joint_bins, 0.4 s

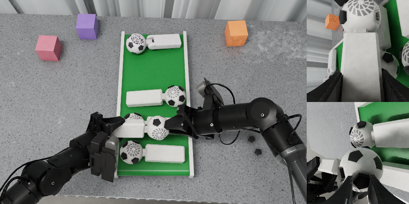R joints 18 83 -69 52 61 18, 256 -33 163, 8 80 -59, -15 -58 -80, 18. L joints -37 59 -38 -29 18 100, 245 98 159, 61 -61 -50, -57 10 -81, 44. Camera -1 0 850, 42 2 -91, 3 -100 -1

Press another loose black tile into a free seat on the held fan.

127 128 127 126 129 129 79 129 128 128 125 128 131 0
